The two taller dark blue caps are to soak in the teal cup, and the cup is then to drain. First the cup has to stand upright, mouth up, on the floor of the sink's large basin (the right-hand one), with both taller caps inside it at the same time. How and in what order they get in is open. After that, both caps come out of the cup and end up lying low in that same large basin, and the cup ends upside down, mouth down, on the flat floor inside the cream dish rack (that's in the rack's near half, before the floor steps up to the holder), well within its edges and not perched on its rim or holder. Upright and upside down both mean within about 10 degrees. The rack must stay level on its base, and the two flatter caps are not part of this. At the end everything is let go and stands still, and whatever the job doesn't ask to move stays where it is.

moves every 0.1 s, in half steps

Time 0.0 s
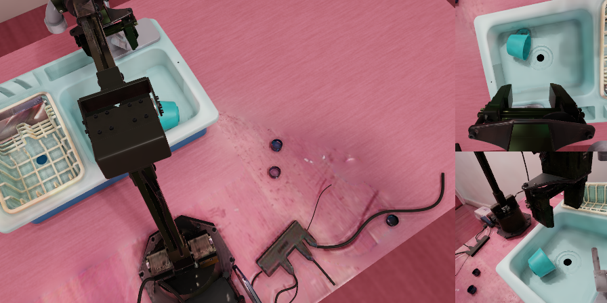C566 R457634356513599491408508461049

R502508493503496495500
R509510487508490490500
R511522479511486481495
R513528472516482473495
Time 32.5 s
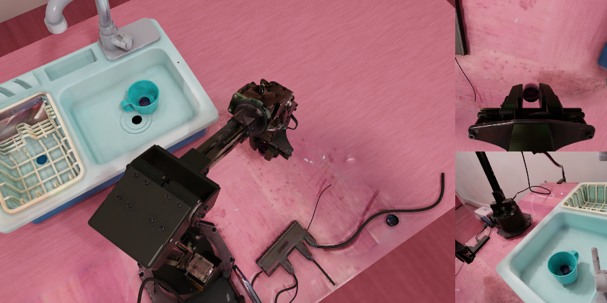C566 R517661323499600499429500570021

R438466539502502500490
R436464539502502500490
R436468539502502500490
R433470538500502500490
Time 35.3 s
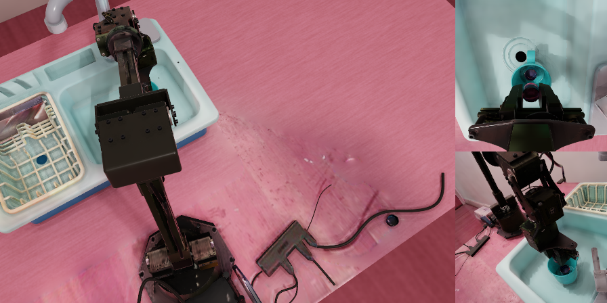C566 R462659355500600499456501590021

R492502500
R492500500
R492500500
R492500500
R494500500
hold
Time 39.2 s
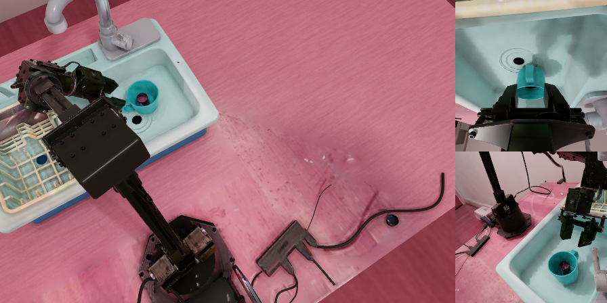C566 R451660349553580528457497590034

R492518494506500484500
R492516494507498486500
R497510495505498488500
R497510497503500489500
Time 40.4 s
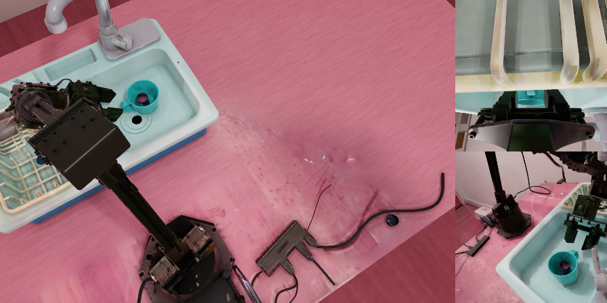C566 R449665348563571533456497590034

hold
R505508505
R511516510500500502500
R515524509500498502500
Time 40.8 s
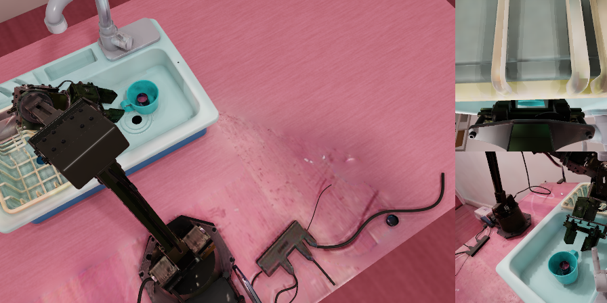C566 R450667348563570534455498589034

R517530510500496502500
R512524507
R510516506
R508508506500500502466
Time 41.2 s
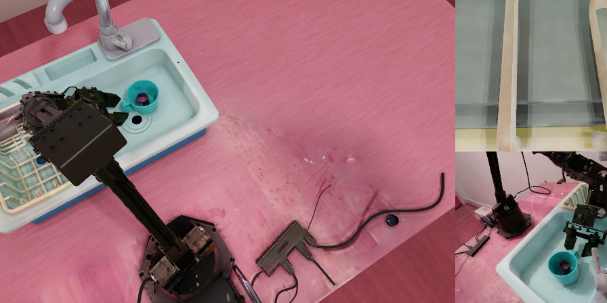C566 R450670349562570536452497588028

R505504505500500502466
R505502505500502502479
R505502505500502502490
R505502505499502502490
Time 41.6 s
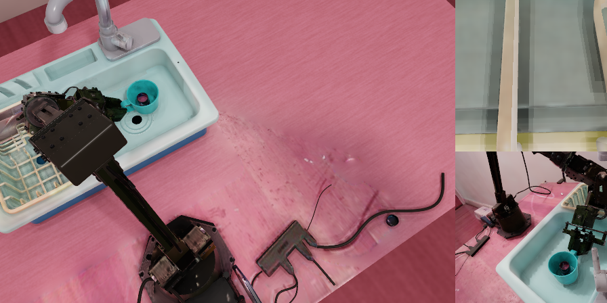C566 R451671349562570536452497588012

R503502503500502502490
R502494501497502505490
R501488498495500505490
R502478500491498515490
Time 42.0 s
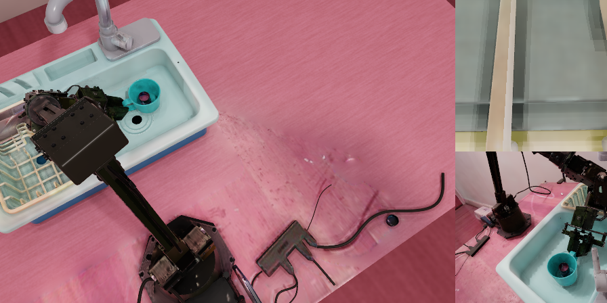C566 R451670349561571535451499587012

R501476498485498522490
R504470499481498532490
R505470497480496534490
R505464505483496537490
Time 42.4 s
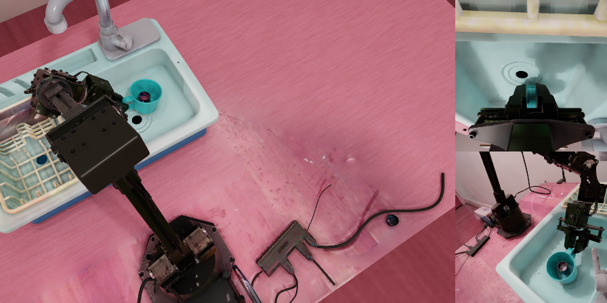C566 R452666348544586524448503585012

R501460510485496539490
R502462510485498539490
R509470504483498537490
R511472503482498536490
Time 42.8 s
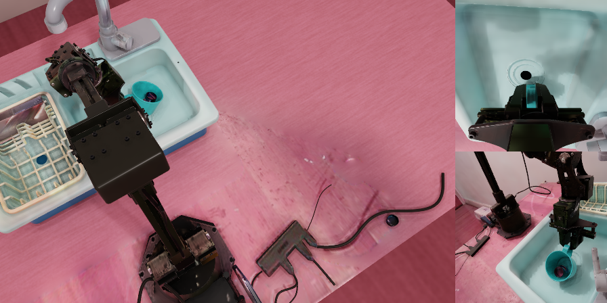C566 R453663347520597510444503583012

R513472501480498536490
R512478499478498535490
R512482499477498533490
R510486499477498533490
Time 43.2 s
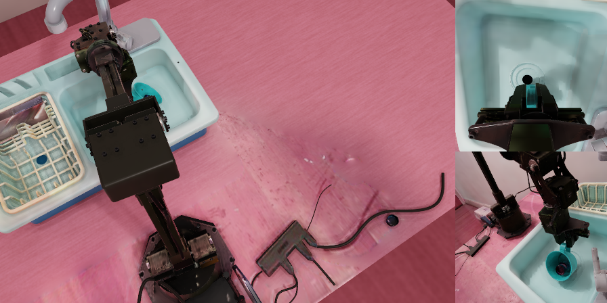C566 R454659347495600495441502580012

R510488498476498533490
R510488499476496535490
R511492501476496535490
R511496501476498533490
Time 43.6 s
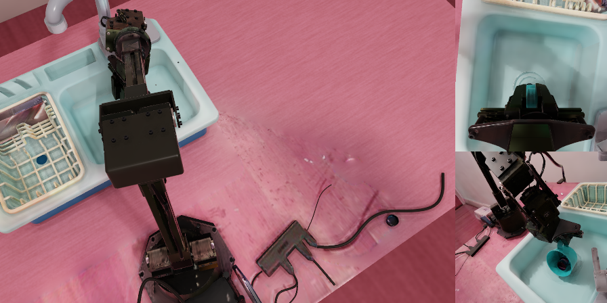C566 R455657346473594478437500578012

R511500501475498531490
R508502500478496528490
R508506500480496526490
R506504500486498518490
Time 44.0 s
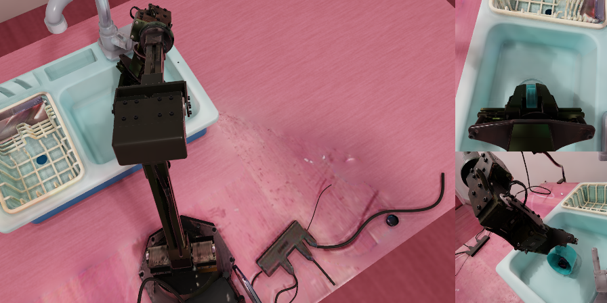C566 R457657346457583465436499577012

R502508501491498513490
R500506498493496506515
R498504499497498503515
R496504499499498502512
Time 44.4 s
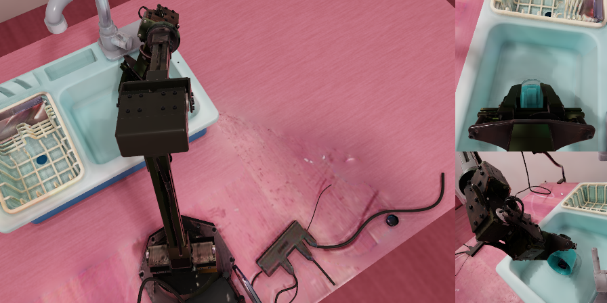C566 R457658347454581462436500577024

R496498499
R496496499
R496496499
R496496499
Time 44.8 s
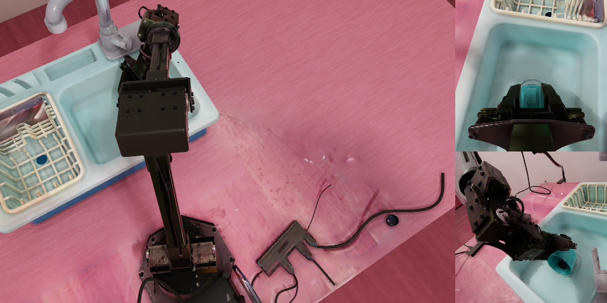C566 R457658347454580462436499577026

R497500495501498496500
R495504489503498489500
R496504491504498491500
R501504496510500483500
R500500500520498474500
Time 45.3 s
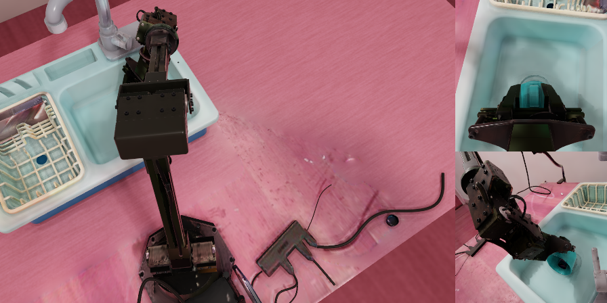C566 R459660346460585466437502578026

R495496497525496471500
R493496496527496470500
R493496498527496470500
R493496498527496470500
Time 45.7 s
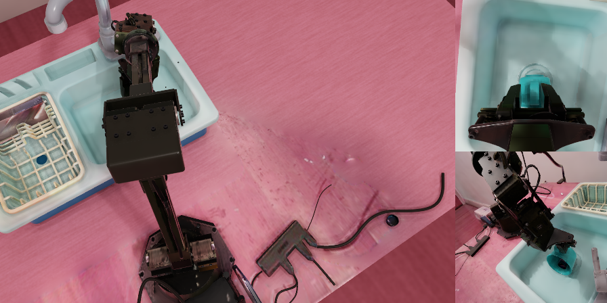C566 R459660347480596482437502578026

R493496498527496470500
R493496496525496471500
R493494498526496473500
R491496498528496472500
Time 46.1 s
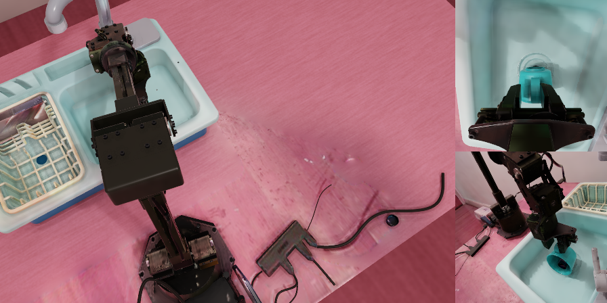C566 R460660347502600499438502579026

R493496498527494470500
R491496496525494471500
R489496499526494473500
R489496499525494471500
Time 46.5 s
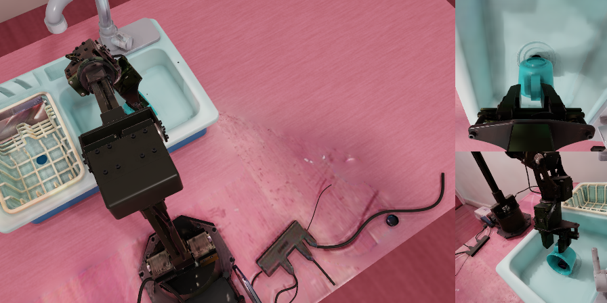C566 R461660347524596516439502579026

R493498496525494469500
R494504493523494467500
R492504494523494469500
R491502496523494469500
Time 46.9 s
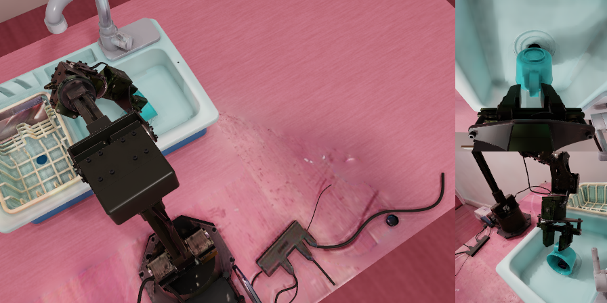C566 R461659348543584534438500579026

R493500496523494469500
R493502498523494469500
R493502498523496469500
R493502496523496467500
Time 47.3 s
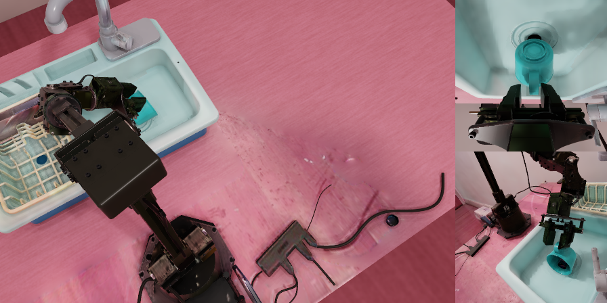C566 R461658348559566547439499579026

R493502496523496467500
R493502496523494467500
R493502498521494470500
R493502496522496472500
